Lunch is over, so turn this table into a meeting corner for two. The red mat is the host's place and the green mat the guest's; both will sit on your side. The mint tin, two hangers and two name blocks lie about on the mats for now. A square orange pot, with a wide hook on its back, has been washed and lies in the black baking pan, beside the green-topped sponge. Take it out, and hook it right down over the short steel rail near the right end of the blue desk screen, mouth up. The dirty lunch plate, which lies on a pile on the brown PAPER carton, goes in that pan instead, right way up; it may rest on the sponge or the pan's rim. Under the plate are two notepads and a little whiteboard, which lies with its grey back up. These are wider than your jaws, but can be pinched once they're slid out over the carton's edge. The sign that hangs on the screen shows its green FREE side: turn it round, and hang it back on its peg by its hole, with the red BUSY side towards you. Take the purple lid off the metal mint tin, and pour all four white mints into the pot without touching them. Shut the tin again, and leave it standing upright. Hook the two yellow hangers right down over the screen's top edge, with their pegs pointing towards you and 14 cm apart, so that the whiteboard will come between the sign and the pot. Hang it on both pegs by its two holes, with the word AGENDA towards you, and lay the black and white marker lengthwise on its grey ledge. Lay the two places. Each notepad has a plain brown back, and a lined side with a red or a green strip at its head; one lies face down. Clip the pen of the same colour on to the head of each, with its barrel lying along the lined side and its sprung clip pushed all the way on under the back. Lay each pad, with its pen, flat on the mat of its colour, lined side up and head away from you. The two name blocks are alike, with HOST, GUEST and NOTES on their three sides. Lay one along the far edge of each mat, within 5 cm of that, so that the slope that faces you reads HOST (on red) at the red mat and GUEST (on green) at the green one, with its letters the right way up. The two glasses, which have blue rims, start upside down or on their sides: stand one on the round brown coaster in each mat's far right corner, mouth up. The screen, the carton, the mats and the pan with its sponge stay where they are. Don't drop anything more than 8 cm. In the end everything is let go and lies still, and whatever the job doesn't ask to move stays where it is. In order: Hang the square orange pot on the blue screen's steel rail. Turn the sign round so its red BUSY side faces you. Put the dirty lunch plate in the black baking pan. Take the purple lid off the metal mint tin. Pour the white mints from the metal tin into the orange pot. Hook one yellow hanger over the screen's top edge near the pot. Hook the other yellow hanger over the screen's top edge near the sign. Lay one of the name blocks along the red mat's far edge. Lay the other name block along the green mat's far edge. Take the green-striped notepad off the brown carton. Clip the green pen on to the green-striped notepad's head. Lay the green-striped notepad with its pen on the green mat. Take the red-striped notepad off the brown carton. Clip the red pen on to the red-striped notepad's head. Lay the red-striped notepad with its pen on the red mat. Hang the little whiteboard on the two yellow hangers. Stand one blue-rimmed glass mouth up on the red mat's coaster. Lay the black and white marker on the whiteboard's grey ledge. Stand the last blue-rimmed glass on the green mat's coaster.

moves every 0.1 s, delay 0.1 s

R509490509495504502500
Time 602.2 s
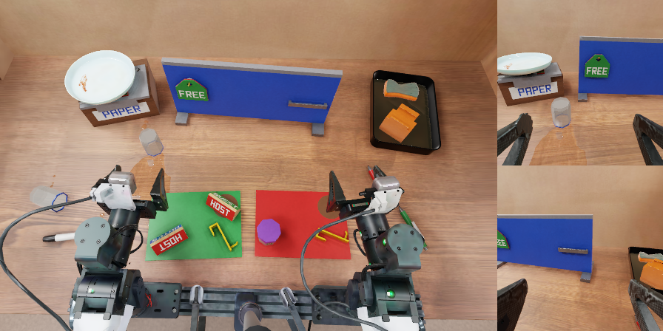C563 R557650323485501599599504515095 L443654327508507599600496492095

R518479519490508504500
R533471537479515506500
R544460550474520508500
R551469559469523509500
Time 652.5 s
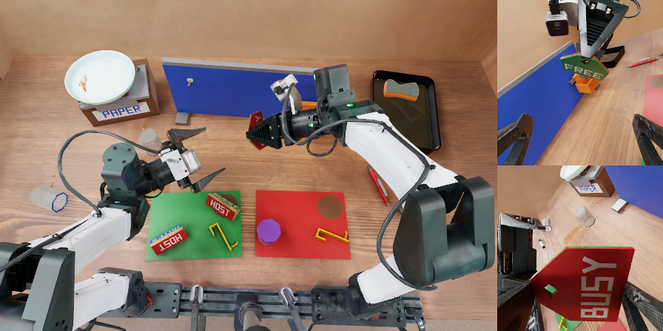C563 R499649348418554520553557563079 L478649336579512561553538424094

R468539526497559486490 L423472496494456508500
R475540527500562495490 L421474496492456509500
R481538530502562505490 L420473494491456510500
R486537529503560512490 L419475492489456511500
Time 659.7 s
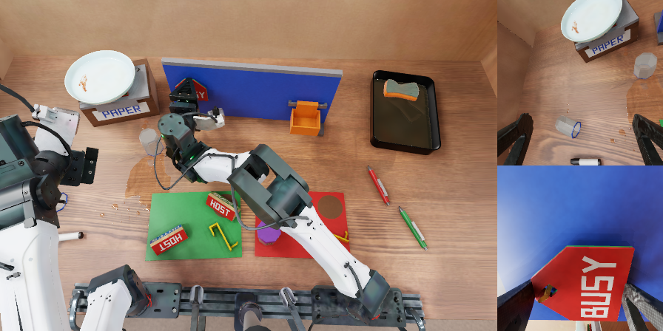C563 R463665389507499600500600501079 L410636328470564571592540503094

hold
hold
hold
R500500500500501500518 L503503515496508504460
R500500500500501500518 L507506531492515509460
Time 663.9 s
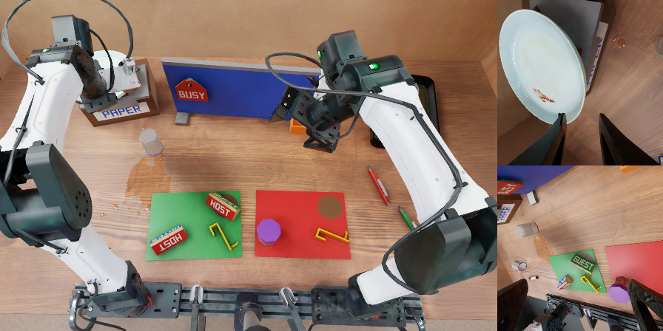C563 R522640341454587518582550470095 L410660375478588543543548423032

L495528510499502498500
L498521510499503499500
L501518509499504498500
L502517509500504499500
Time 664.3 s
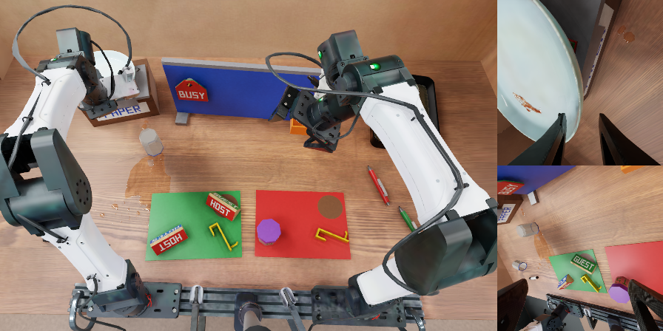C563 R522640341454587518582550470095 L408668378477588541543547423032

L505506511501504500500
L508498511501505500500
L507495509501505500500
L505493509502504500500
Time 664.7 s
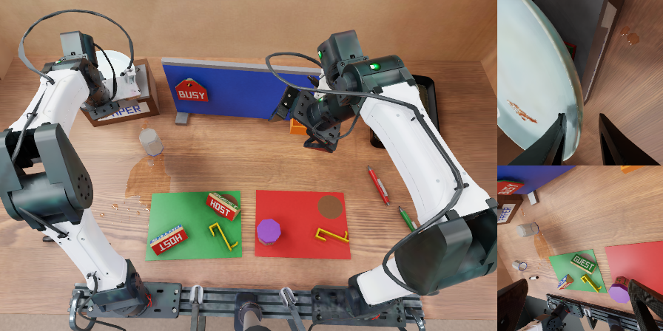C563 R522640341454587518582550470095 L407670380477588542543547423032

L505492508502504500500
L505493508502504500500
L505493508502503500500
L505493508502503500500
L505494507502503500500
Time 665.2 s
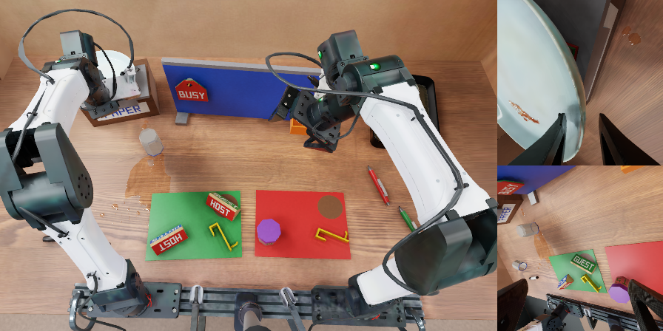C563 R522640341454587518582550470095 L407669381477587543542549424032

L505497504
L505499503
L503500502
L502500501
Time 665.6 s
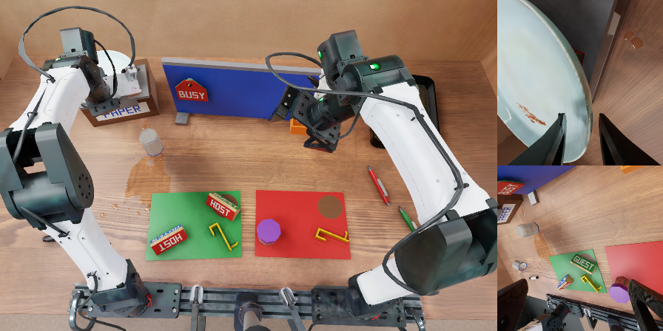C563 R522640341454587518582550470095 L408668382478587544541549423032

hold
hold
hold
L500500500500500500468
L500500500500500500468
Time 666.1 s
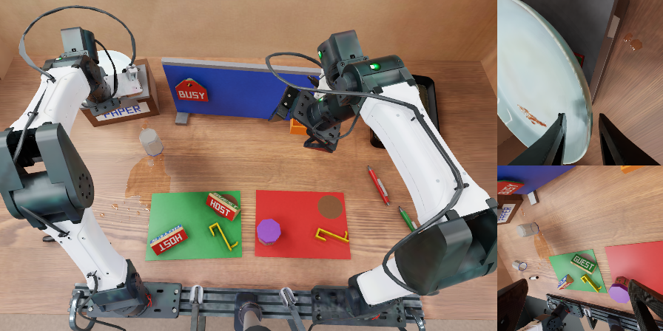C563 R522640341454587518582550470095 L409668382478587544540549423010

L500500500500500500490
hold
L499498500
L499498500
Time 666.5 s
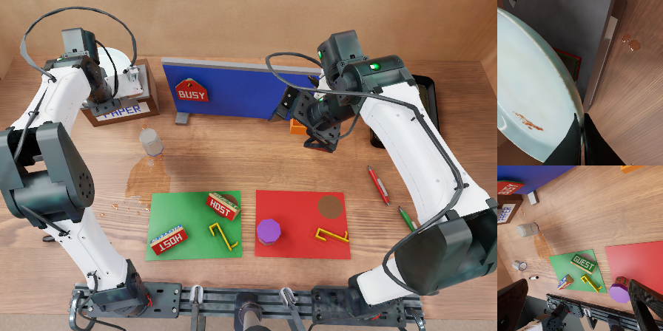C563 R522640341454587517582550470095 L409669382479588544540548422004

L499498500
L499497500
L499498500
L499498500
L499498500
L499498500
L499498500
L499498500
L499498500
L499498500
L499498500
L499498500
L499498500
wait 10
R512494500500500500460 L500473502503500501496
R524488501500500500460 L499447504506500501496
R534481505501499500462 L511431503507504502496
R535473509505497502481 L523426500508508502496
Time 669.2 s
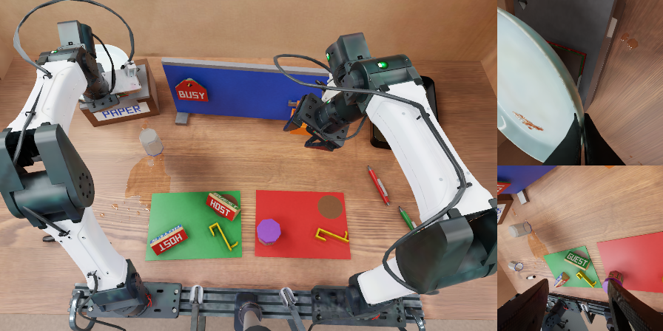C563 R530641339457589513582545464046 L409659382479587544540549422004

R512491510506495503491 L539433489505514501496
R490516507503493502500 L548441482503518501496
R484519502501494502500 L555450476502522501496
R488512497498495501500 L558454475503525501496
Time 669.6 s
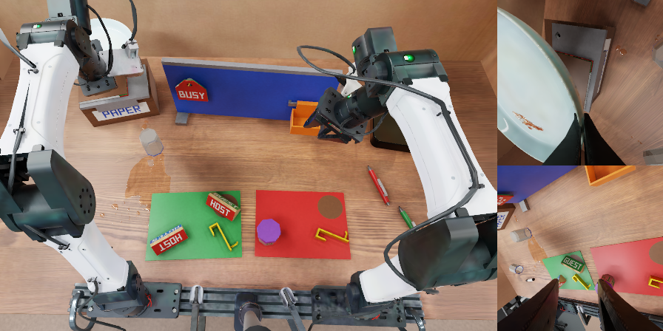C563 R533642341456588515582547467037 L422639375484586549529551419004

R493502501500497502500 L562468470500527500496
R493500502501498502500 L564481466497528499496
R493500502501498502500 L567489466497530499496
R493500502501497502500 L568495465497530500496
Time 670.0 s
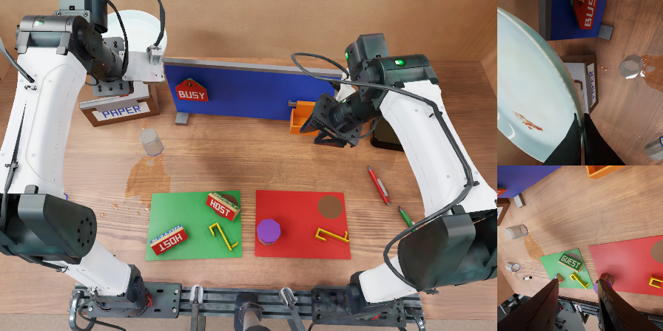C563 R533642341456588515582547468037 L442628364497585552506552415004

R495500501 L569504466497531500496
R497500501 L569510467498531500496
R498501501 L568520466497530500496
L567527467498529500496
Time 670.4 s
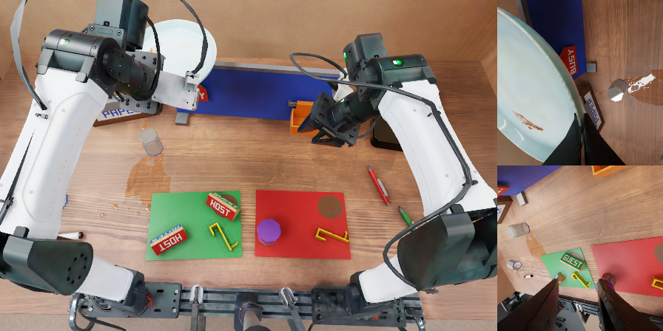C563 R532642341454588514582548469037 L464628353513585551479553418004

L564535467497528500496
L561541467497527500496
L557548469496525501496
L554554470495524501496
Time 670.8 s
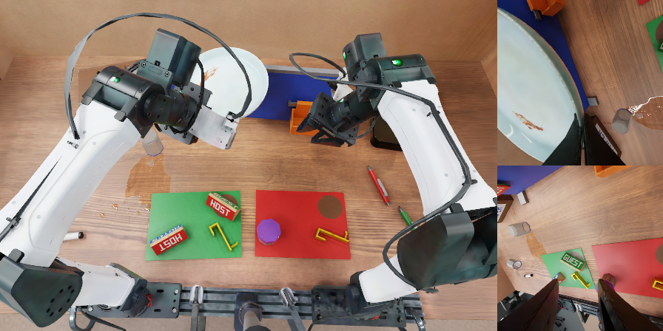C563 R532642341454588514582548470037 L484638343527584546457554427004

R502495503501501500500 L538553478494518502496
R504490506503502500500 L523549484494512502496
R504490506503501500500 L510535491495507502496
R504489506504501500500 L505525492495505502496
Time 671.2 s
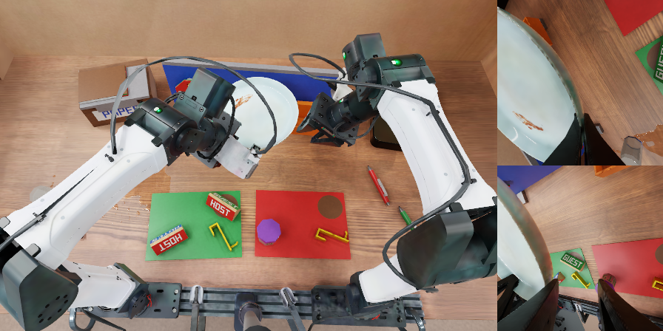C563 R532642341454588514582548470037 L493650338532585541447552433004

R504490506503501500500 L505518493495505502496
R503491505503502500500 L505516494496504501496
R503491505503502500500 L505516494496504501496
R504491504503502500500 L505516494495504501496
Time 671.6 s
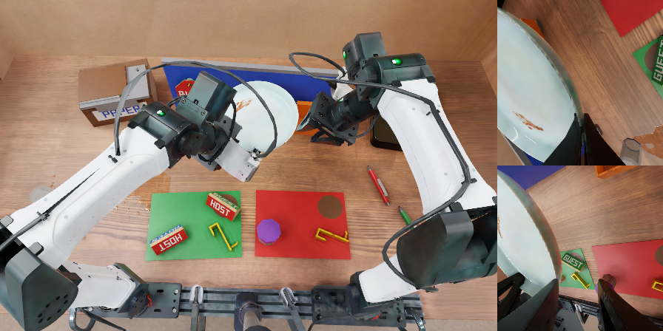C563 R532642341454587514582548470037 L493651338532586541447552433004

R503492504 L504514495496504501496
R503494502 L503510497497503501496
R503496501 L501506498
R503498500 L501502499
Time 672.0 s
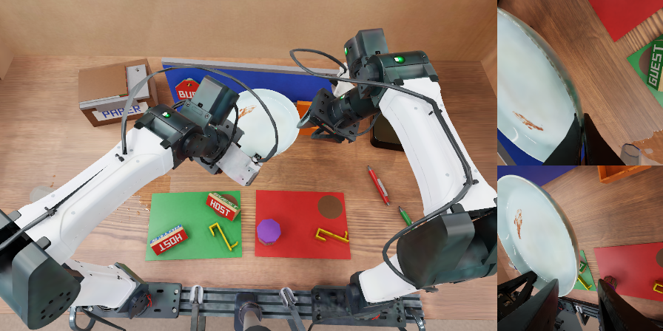C563 R532640342453587516582549471037 L494654336532587537444549433004

R502499500
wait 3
R499501501
R498503502502500498500
R497504502503500498500
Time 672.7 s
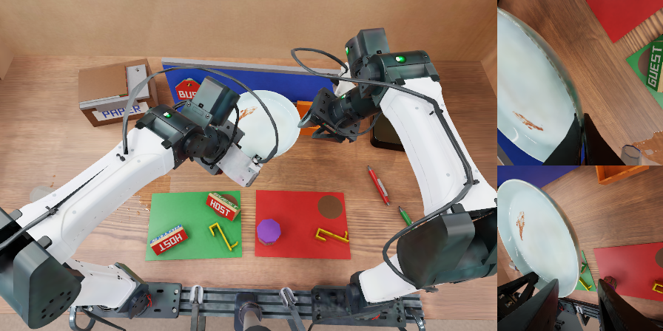C563 R532640343454587517582549470037 L494654336532587536444549433004

R496507502503500497500
R495509499502500497500
R494511496501500497500
R495511494
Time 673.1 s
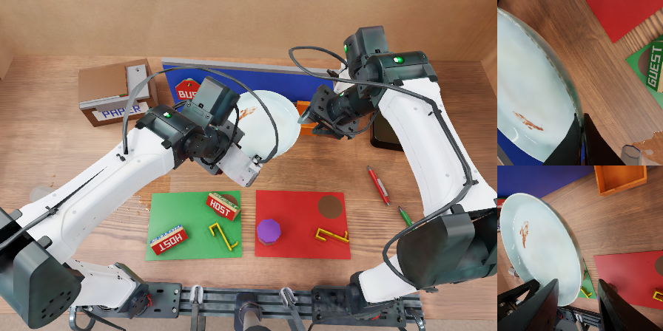C563 R532640345456587522583549471037 L494654336532587536444549433004

R496509494
R497508494
R497508494
R497507494
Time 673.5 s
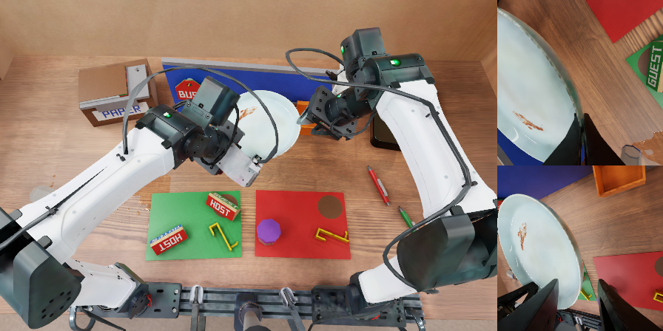C563 R532641345457588522583548471037 L494654336532587536444549433004

R496507493
R497506495
R498503497
hold
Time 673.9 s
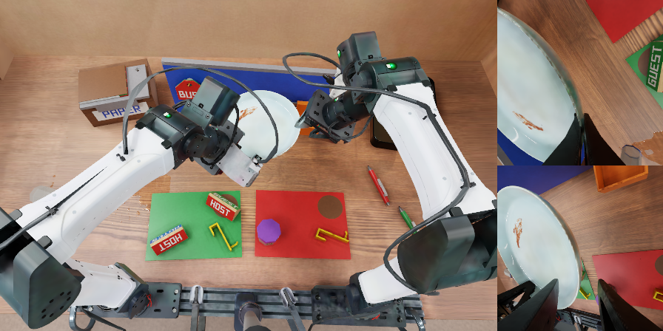C563 R531643344458588521583547471037 L494654336532587536444549433004

hold
R498507501
R496512502498499499500
R496515502497500499500
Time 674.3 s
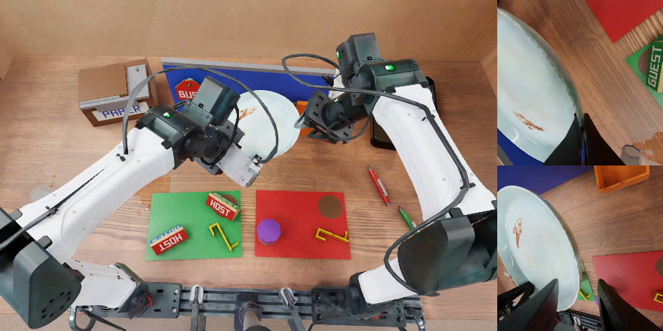C563 R530644344458588521584547472037 L494654336532587536444549433004

R497514503497500499500
R497516503496500499500
R497516503497500499500
R496517504497500499500
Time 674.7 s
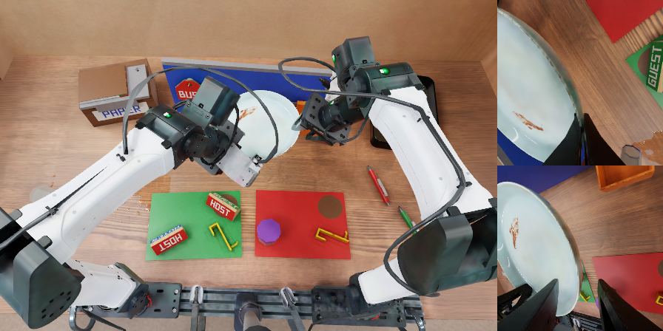C563 R529645345457588522584547473037 L494654336532587536444549433004

R496518503496500499500
R495515503497500500500
R494514503499501500500
R496513502
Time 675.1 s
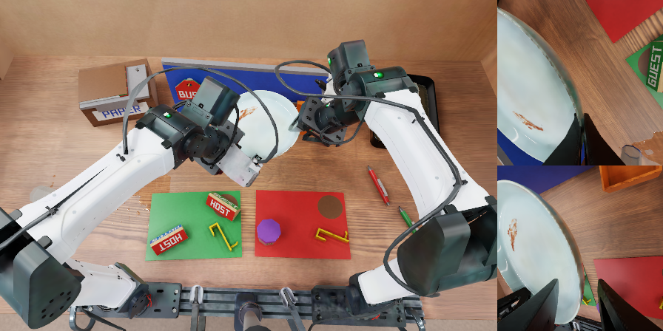C563 R528648345457587523583548473037 L494654336532587536444549433004

R498510500
R500505501
R500504501
R500504501
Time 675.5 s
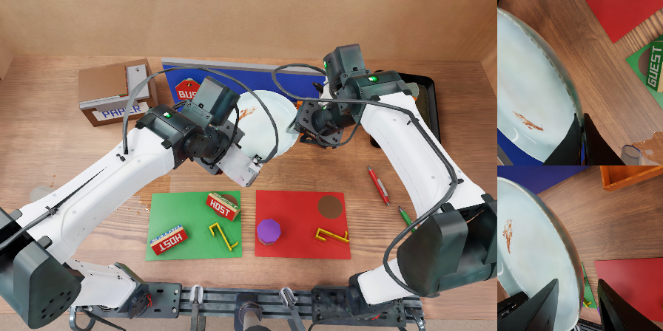C563 R527649345457587522583548472037 L494654336532587536444549433004

R500504501
R500504501
R500504501
R500504501498500500464
R500504501498500500464
R500503501499500500487
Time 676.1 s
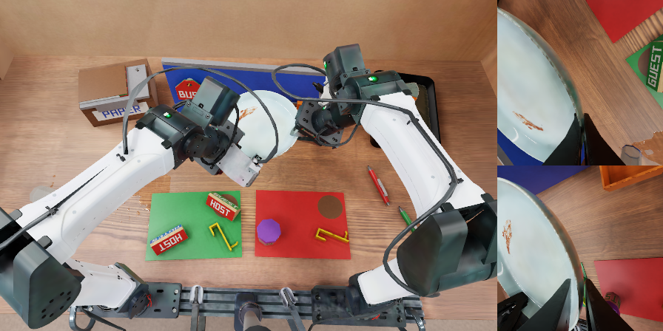C563 R528650345459588522584546473005 L494654336531587537443549433004

hold
hold
hold
hold
hold
R498500500
R498499500
R498499500
R498499500
R498499500
R498499500
R498499500
R498499500
R498499500
R498499500
R499499500
R499499500
R499499500
R499499499
R499499500
R499499500
R499499499
R499499499
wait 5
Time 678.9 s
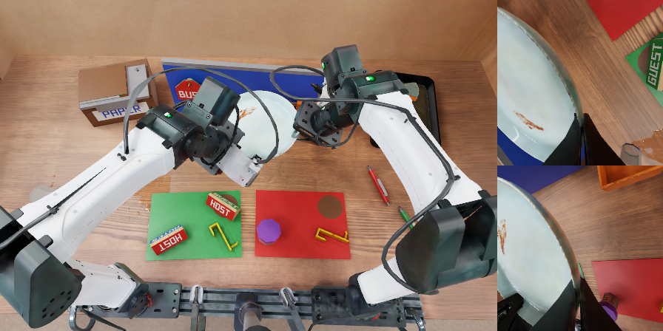C563 R527650345458588521584546473005 L494654336531588537443548433004

L501499500500500499524
L501499500500500499524
R500498501 L500500500500500500516
R504499501504495496497 L496504502500499504500
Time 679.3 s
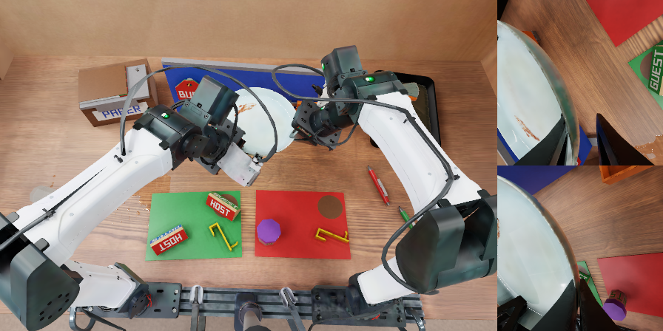C563 R526650345455587520580549466004 L496653336536586536445551433027

R505500502504494495497 L495506503500499504500
R504499502504494495498 L495505503500499504500
R504499502504495495497 L495505503500499504500
R504499502504496495498 L495505503500499504500
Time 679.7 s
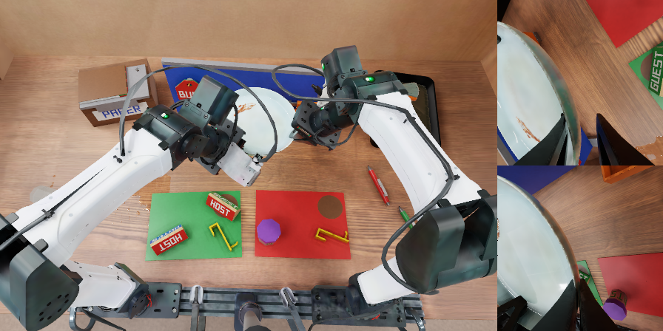C563 R526650345455587520581549468004 L496653336535586536445550433027

R505499503503497496498 L495493503502499503500
R504499503503498497498 L494480503503499502500
R502498503502499498498 L492468499504499500500
R502498503 L491461495505499499500
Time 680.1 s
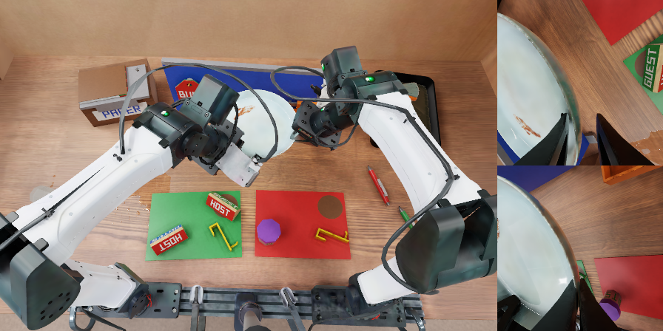C563 R526651345457588520583548472004 L494651335532588535444548432027

R501498503 L487458490505499499500
L486453489506499498500
R513500491501506500498 L491462494506500497500
R525499481502512501498 L495475499506500497500
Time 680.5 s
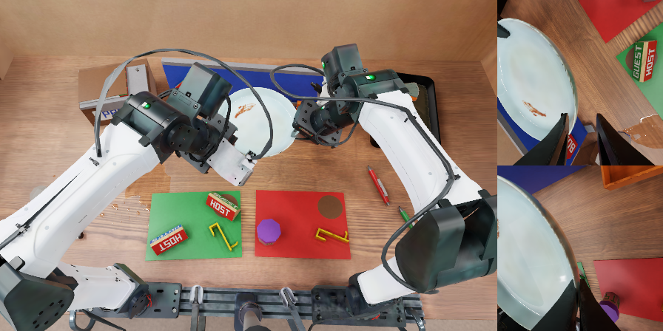C563 R527650346457588521584547473004 L491640331532588536444548432027

R544507468502521502498 L497487501504500498500
R555512461501528502498 L497491501503500499500
R564520465499534502498 L497490500503500499500
R567526472498537503498 L497490500503500499500
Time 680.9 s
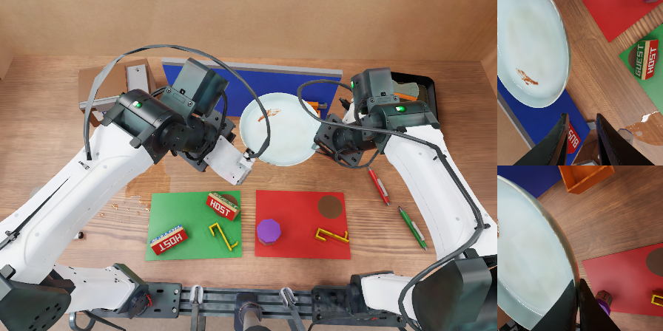C563 R543652335463586535574550455004 L491640331532587536444549433027

R570529486497538503498 L498491501503500499500
R571530494497537503498 L498492501
R569532507496536503498 L498496501
R566536513495535504498 L498499501
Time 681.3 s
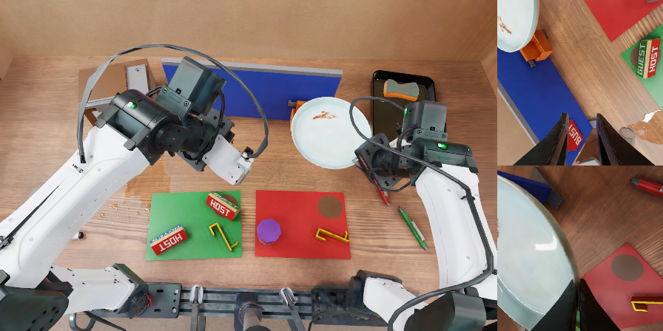C563 R568659334479585548549552430004 L490637331534586538444551434027

R563528528496533504498
R562521536498532504498
R559514544500530504498
R558506551503529502498
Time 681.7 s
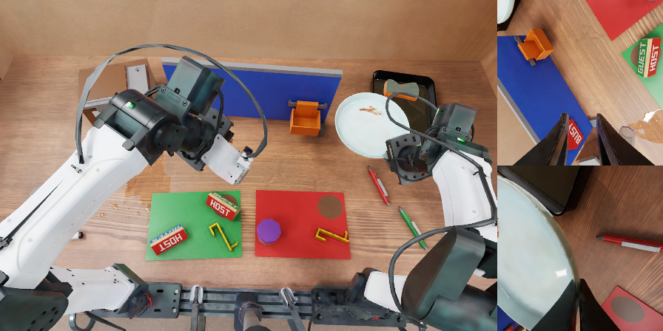C563 R590667346493586551522551417004 L490637331533586539444551434027

R551508553502528503498
R546511554500527504498
R545511555500526503498
R545508556501525502498
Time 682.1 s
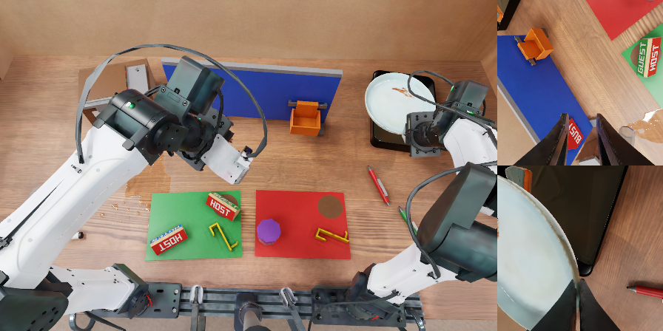C563 R605671365503585552500552414004 L490637331533586539444551434027

R532524534499520502498
R519540512497515502498
R508543497496510502498
R504540492496506502498
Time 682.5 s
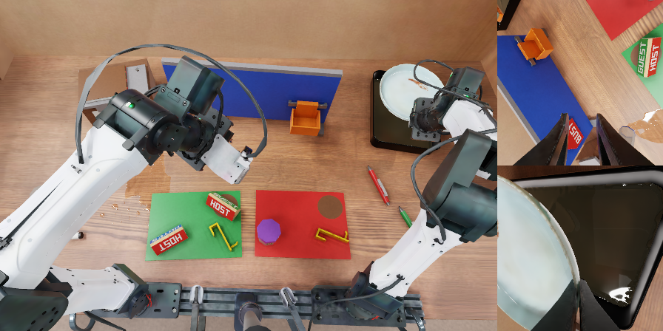C563 R613679376509585552488553416004 L490637331533586539444551434027

R501534489496505502498
R501528489496504502498
R497522490496503501498 L499506499498500500500
R493518492497501501498 L499511497497500501500
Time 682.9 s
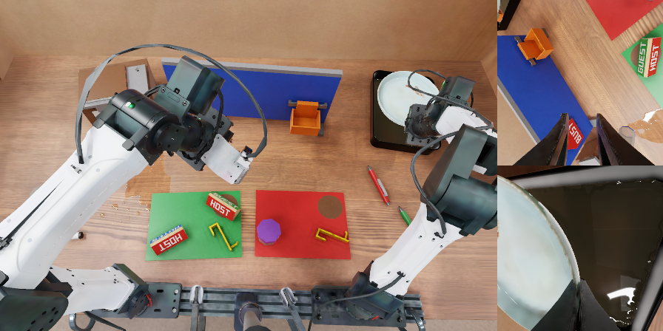C563 R614685375509585551487552416004 L490637331533586539445551434027

R494516491497502501498 L499511497497500501500
R496515490496502501498 L500511496497500501500
R496515490496502501498 L500511496497500501500
R497514491496502501498 L500511496497501501500
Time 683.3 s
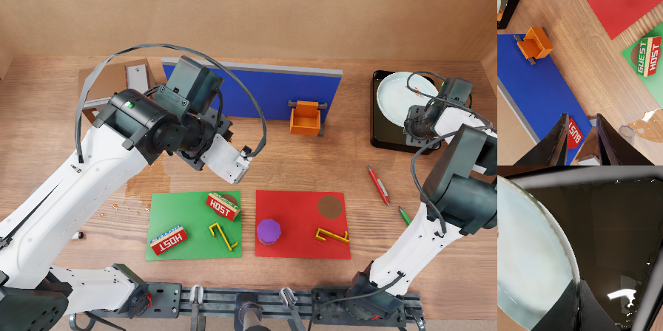C563 R614685375510585551487552416004 L490637331533586539445551434027

R497514491496502501498 L500510496
R496514491496502501498 L500510496
R497512492497502501498 L501507498
R497508495 L501505498
R498503499 L501503499
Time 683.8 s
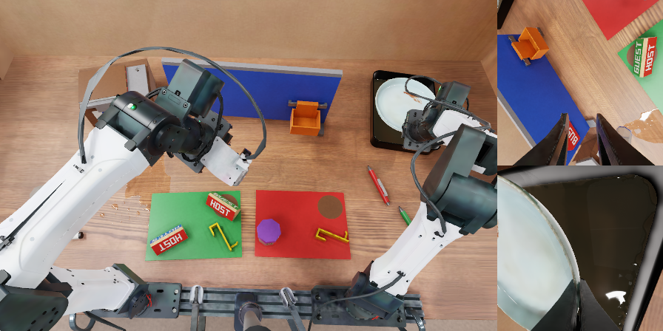C563 R613689373509587548484549414004 L489639330532587537444549433027

L502502499
L502500500
hold
hold
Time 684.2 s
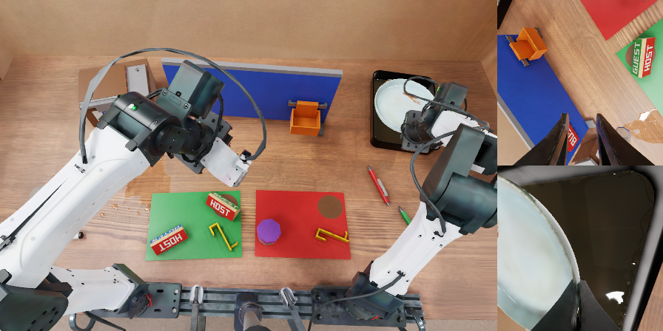C563 R613689373510587548484549414004 L489640330532587537444548433027

hold
hold
hold
hold
R500499500500500500515 L508521489495499506540
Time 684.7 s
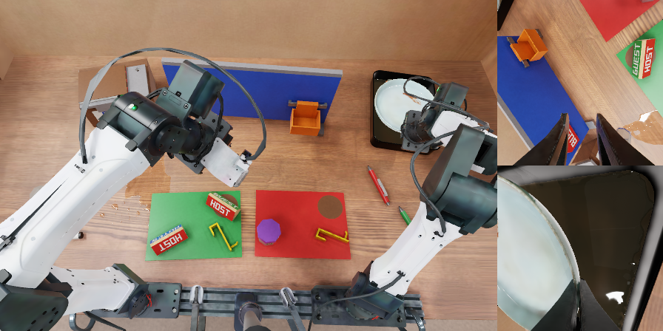C563 R613689373510587548484549414004 L489640330532587536444549433027

R500499500500500500515 L515541478489498511540
R500500500500500500511 L523555467485497515540
L525557462483494517528
R500491496 L530547462485492516516
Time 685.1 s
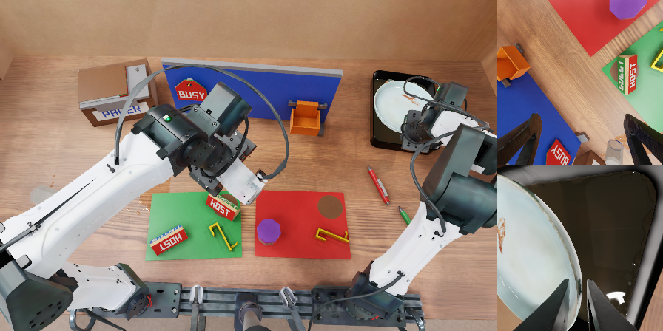C563 R613689373510587549484550415018 L497653320523595523436532430091

R501483494501500500500 L535539465488490513500
R500478492501499499500 L537540464487490513500
R501471492503498498500 L538540461486490512500
R503453493505499497500 L531532469488491510500
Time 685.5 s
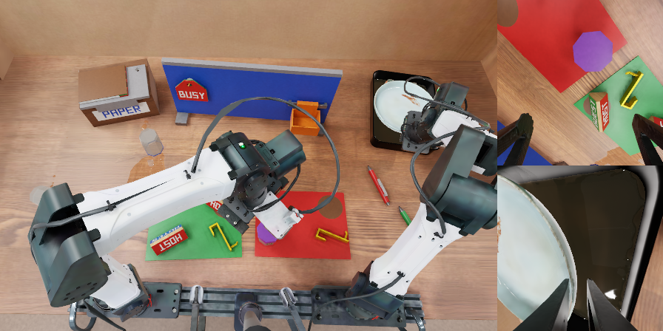C563 R612687372509587548484549414018 L509669305507600507435510425094

R505439493507499497500 L524524475490492507500
R503452489504500498500 L514506489495493502500
R501466488502500499500 L507495498499494499500
R503479492 L503492502500496499500
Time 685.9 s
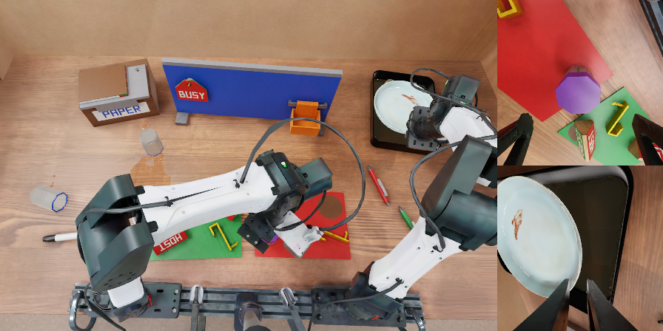C563 R610677367509588547485548413018 L514676299500600499439500421094

R505484496 L503493502
R506485498503500499500 L503493501
R506485498503500499500 L503494501
R506485499503500499500 L503494501
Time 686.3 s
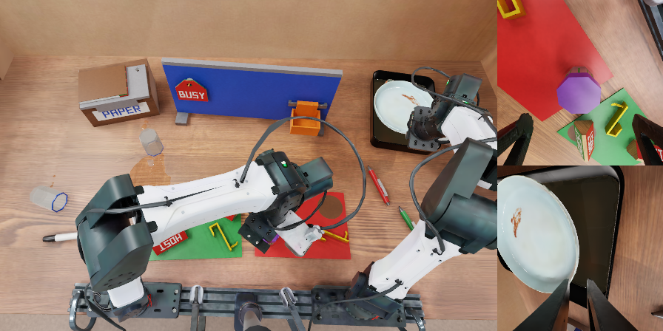C563 R609677366509588546484547413018 L514675299501600499439500421094

R506485499503500499500 L503494500
R504486500503500499500 L502496501
R502489501
R501494502
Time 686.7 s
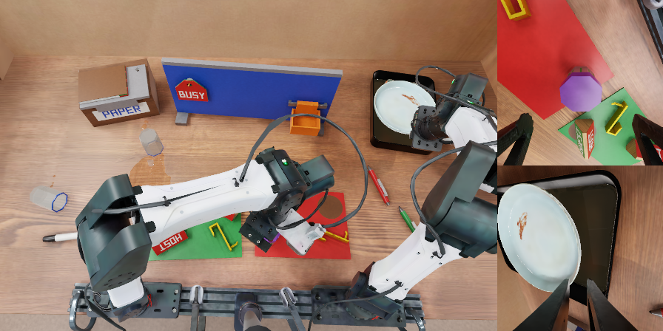C563 R611674366510587548484549414018 L514674299501600500440500420094

R501497502
R501498502
R501498502
R501498502
R500498502
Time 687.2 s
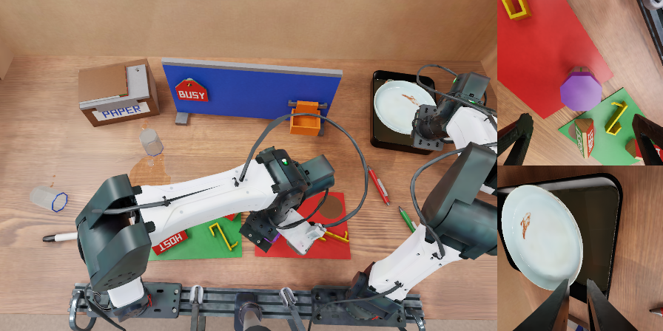C563 R611673366510587548485549414018 L514674299501600500440501420094

hold
hold
hold
hold
